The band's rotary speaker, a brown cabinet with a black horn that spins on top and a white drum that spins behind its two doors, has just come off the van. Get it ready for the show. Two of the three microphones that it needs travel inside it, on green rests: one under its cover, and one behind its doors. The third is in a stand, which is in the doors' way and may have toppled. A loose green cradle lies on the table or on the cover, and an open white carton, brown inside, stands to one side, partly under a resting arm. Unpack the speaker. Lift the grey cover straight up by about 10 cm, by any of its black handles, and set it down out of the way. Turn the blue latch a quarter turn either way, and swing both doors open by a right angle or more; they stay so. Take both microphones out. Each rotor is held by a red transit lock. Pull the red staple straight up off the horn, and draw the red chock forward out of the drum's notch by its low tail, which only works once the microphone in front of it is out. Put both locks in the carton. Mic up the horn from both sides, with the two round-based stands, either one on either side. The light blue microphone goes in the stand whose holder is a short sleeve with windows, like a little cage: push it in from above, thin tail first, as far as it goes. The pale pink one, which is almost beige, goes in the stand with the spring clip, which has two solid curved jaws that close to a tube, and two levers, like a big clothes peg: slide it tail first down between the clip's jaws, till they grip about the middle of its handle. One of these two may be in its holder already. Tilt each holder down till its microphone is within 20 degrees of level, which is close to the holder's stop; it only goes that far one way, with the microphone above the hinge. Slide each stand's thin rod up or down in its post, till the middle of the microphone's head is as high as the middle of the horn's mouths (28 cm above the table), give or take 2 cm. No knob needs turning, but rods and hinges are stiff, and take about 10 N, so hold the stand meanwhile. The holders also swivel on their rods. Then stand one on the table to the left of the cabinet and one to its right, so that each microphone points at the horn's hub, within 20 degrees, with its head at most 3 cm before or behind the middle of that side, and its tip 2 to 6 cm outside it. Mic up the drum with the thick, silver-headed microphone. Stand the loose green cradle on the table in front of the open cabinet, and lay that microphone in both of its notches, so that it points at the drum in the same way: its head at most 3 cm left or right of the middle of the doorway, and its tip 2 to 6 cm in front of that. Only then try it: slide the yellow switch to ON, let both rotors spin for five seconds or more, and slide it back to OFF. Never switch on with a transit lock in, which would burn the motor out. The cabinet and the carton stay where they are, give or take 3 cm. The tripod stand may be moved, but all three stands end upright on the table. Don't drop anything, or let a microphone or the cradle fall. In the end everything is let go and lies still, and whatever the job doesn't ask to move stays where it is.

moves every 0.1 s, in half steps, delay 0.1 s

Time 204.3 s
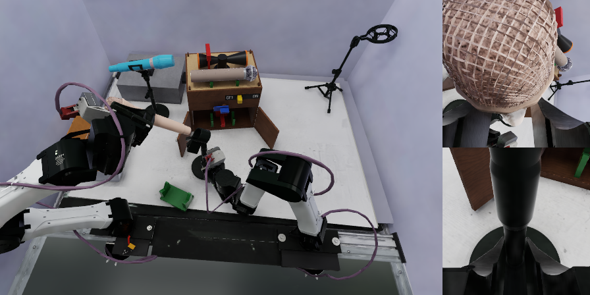C557 R487700363452511587587499549017 L452627356500521598559421516034

R506518501496502495490 L508524509501492503490
R507518499496502495490 L509524508503492504490
R505518498496502495490 L507526508503492504490
R507518499496502495490 L503524506503492504490
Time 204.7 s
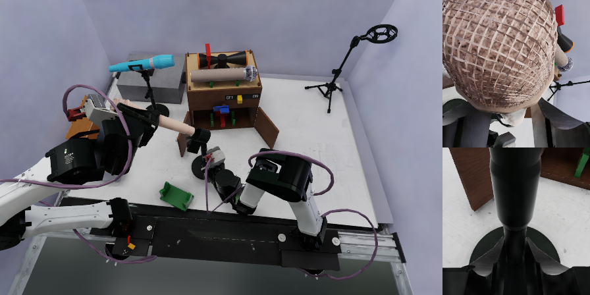C557 R487700363452511587587499548017 L455629357500521598558421517034

R507518499496502495490 L498518508503492504490
R507518499496502495490 L494514506503492504490
R507518499496502495490 L494514506502494505490
R507518499496502495490 L493516505502494505490
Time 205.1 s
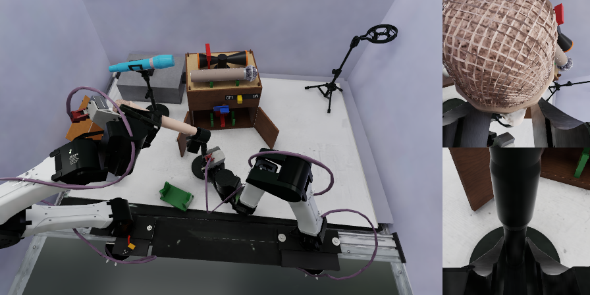C557 R487700363452511587588499548017 L456630357499520598558420517034

R507518499496502495490 L494516506501494507490
R507518499496502495490 L493516505501494507490
R507518499496502495490 L493516505501494507490
R507518499496502495490 L493516505501494507490
R507518499496502495490 L493516505501494507490
R507518499496502495490 L493516505501494507490
R507518499496502495490 L493516505501494507490
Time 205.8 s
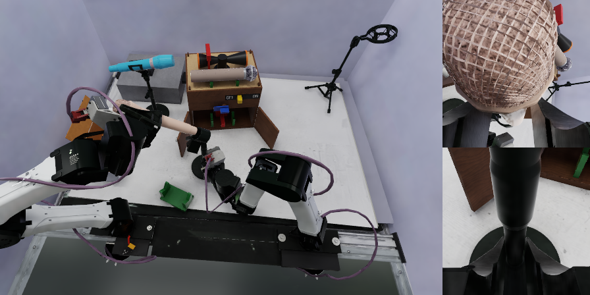C557 R487700363452511587588499548017 L456630357499520598557420517034

R507518499496502495490 L494514503499494506490
R507518499496502495490 L494510503500496504490
R507518499496500495490 L496504503
R507518499496500495490 L495504502
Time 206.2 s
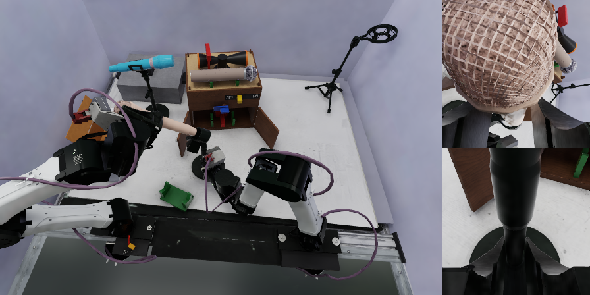C557 R487700363452511587588499548017 L456631357497520598559421518034

R507518499496500495490 L496502500
R506518497496500495490 L495502502
R505518496496500495490 L496502500
R506518497496500495490 L495502502
R505518498496500495490
R507518499496500495490 L496502500
R505518498496500495490
R506518497496500495490
R506518497496500495490 L495500502
R505518498496500495490 L495500502
R507518499496500495490 L495500502
R505518498496500495490
R506518497496500495490 L497504501
R506518497496500495490 L498506503
R506518497496500495490 L497508505
R505518498496500495490 L498508508
R505518498496500495490 L497504505
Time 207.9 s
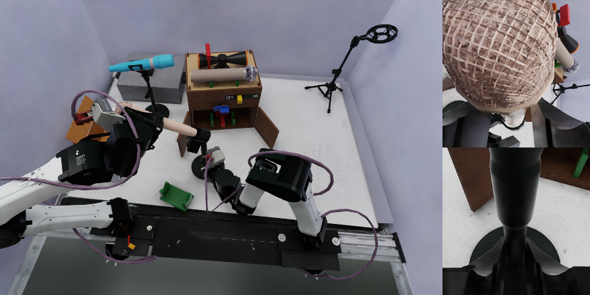C557 R487700363452511587588500548017 L456633358497520598559422518034

R507518499496500495490
R505518498496500495490 L504502500
R506518497496500495490 L509506500
R506518497496500495490 L511508501
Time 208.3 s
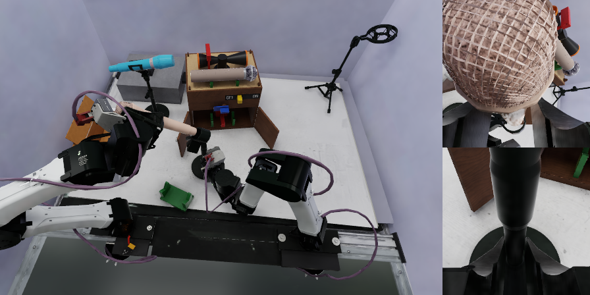C557 R487700363452511587588500548017 L456633359496520598559421518034

R506518497496500495490 L515512502
R507518499496500495490 L517512503
R507518499496500495490 L517512503
R507518499496500495490 L518512501
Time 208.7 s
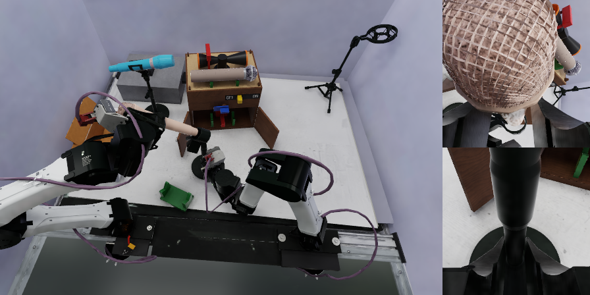C557 R487700363452511587588500548017 L457635359496520598559422519034

R505518496496500495490 L518510501
R505518496496500495490 L516508500
R506518497496500495490 L515510502
R507518499496500495490 L515510502
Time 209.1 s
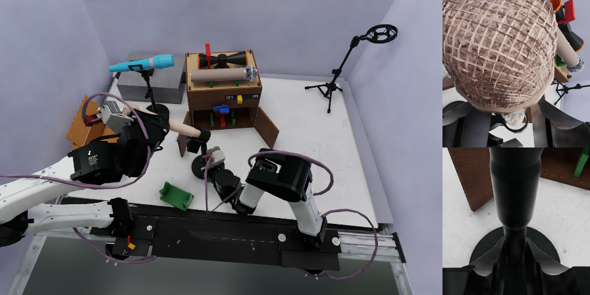C557 R487700363452511587588500548017 L459636359496520598560422519034

R507518499496500495490 L513510501
R506518497496500495490 L515508502
R506518497496500495490 L515508502
R505518496496500495490 L515508502
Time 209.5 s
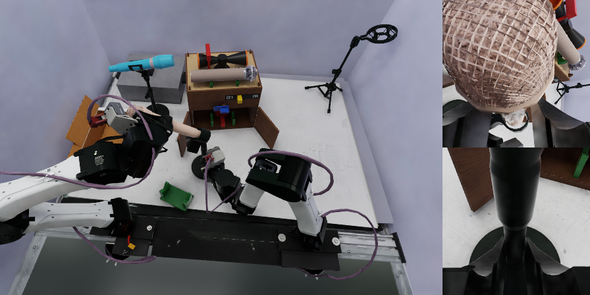C557 R487700363452511587588500548017 L461638360496521598560423519034

R505518498496500495490 L515508502502498497490
R505518498496500495490 L515508502
R507518499496500495490 L513508501
R506518497496500495490 L513508501
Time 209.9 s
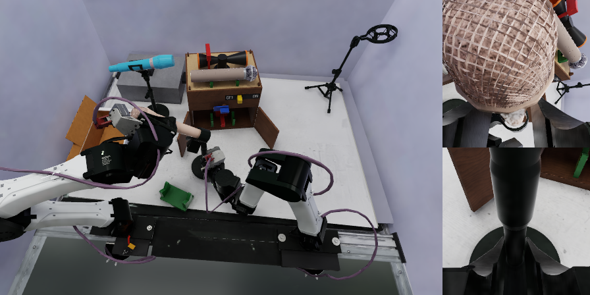C557 R487700363452511587588500548017 L464640360496520598560422519034

R506518497496500495490 L513508501
R506518497496500495490 L512506502
R507518499496500495490 L512508502
R507518499496500495490 L512506502
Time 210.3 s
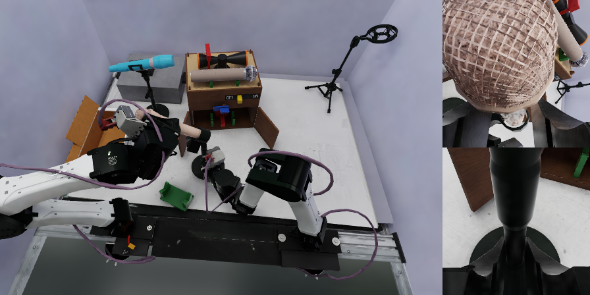C557 R487700363452511587588500548017 L465641360496520598560422519034

R506518497496500495490 L513506501
R505518496496500495490 L513506501
R506518497496500495490 L513506501
R507518499496500495490 L513506501
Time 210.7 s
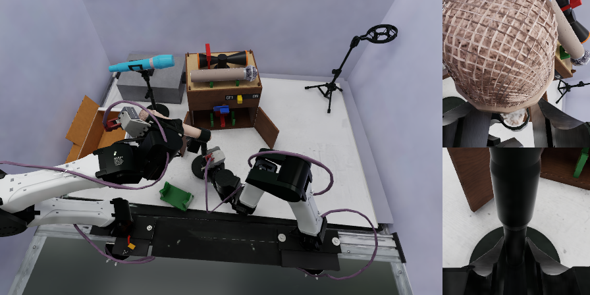C557 R487699363453511587588500548017 L468643361496520598560423519034

R505518498497500494490 L513508501
R506518497495500493490 L518512501
R505520496495498493490 L520514502
R506520497495498493490 L522516501
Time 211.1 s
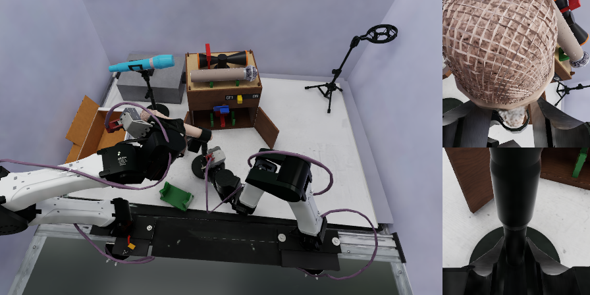C557 R488699364453510588588501547017 L468643361494519598560422519034

R506520497495498493490 L523516499497504496490
R505520496495498493490 L522514498498504495490
R505520496496498491490 L524516498497506496490
R503520495496498491490 L526518499497506496490
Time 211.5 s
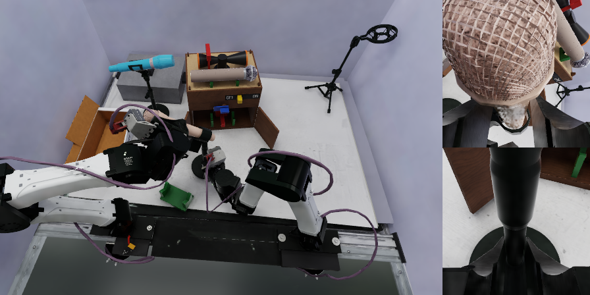C557 R488699364454510588588501547017 L470644362493519598559422519034

R505520496496498491490 L524518498497506496490
R505520496496496491490 L527520497497506498490
R505520496497496489490 L530522496497508498490
R503520495497496489490 L530522496497508498490
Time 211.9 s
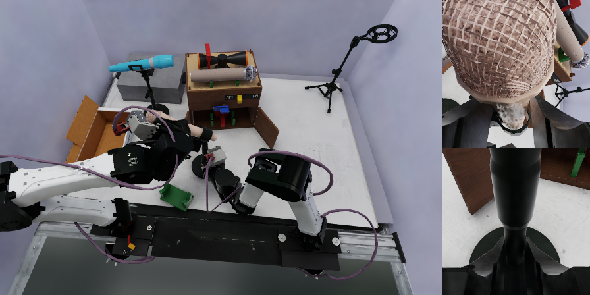C557 R488699364454510588589502546017 L471645362492518598558421519034

R504520493497496489490 L532524495494510499490
R503522495497496489490 L532526495494510499490
R503520495497494489490 L532526495494510499490
R501520494497494489490 L533526494494510499490
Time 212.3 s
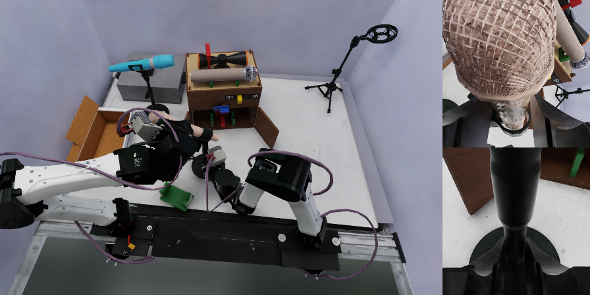C557 R488699364455510589589502545017 L473646363491517598558421519034

R502522492497494489490 L533528494492510498490
R502522492497494489490 L533528494492512498490
R502522492497494489490 L529524493492512498490
R502520492497494489490 L526520491492512498490
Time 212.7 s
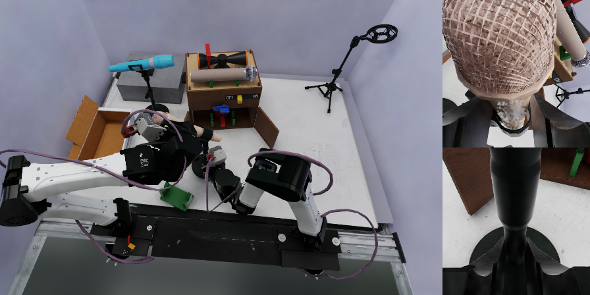C557 R488699364455510589589502545017 L475648363491517598558421519034

R502520492497494489490 L523522492493512501490
R502522492497494489490 L521520491493512501490
R502522492497494489490 L521522491493512501490
R502522492497494489490 L519520490493512501490
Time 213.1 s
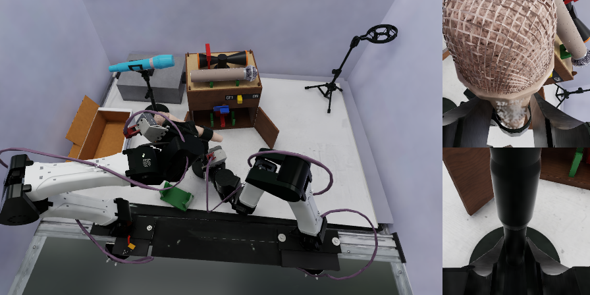C557 R488699364455510589589502545017 L476648364491517598558421519034

R502520492497494489490 L519520490493512501490
R502520492497494489490 L519520490493512501490
R502520492497494489490 L519520490493512501490
R504520493497496489490 L519518490493512501490
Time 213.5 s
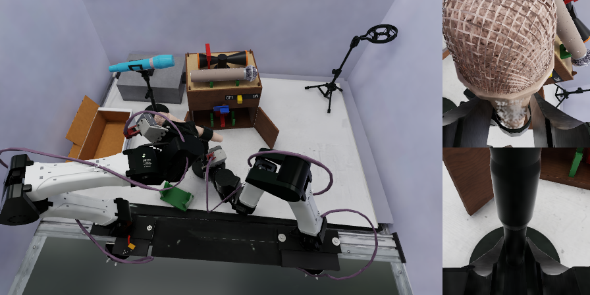C557 R488699364455510589589502545017 L476648364491516598558421519034

R502520492497494489490 L519518490492512502490
R502520492497494489490 L519518490492512502490
R504520493497496489490 L519518490492512502490
R504520493497496489490 L519518490492512502490
R502520492497494489490 L519518490492512502490
R502520492497494489490 L517518491492510502490
R502520492497494489490 L517516491493510501490
R504520493497496489490 L514514492493510501490
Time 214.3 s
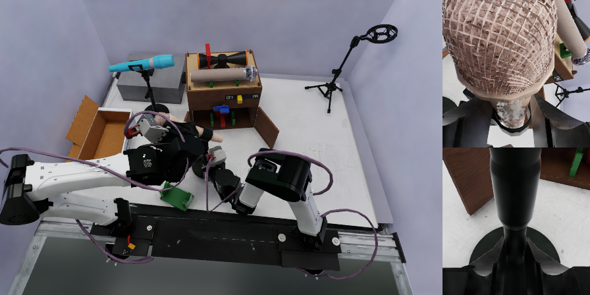C557 R488699364455510589589502545017 L476649363492517598558421519034

R504520493497496489490 L513512493495508502490
R504520493497496489490 L511512492495508502490
R504520493497496489490 L511512492495508502490
R504520493497496489490 L511512492495508502490
R504520493497496489490 L511512492495508502490
R504520493497496489490 L511512492495508502490
R504520493496496491490 L510512494495508502490
R504520493496496491490 L510512494495508502490
R504520493496496491490 L507510495495506502490
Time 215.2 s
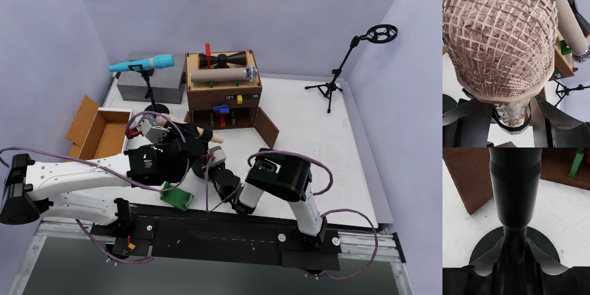C557 R488699364455510589589501545017 L477649363493517598558421518034

R503520495496496491490 L506508497495504502490
R503520495496496491490 L505506496
R503520495496496491490 L504506497
R503520495496496491490 L504504497
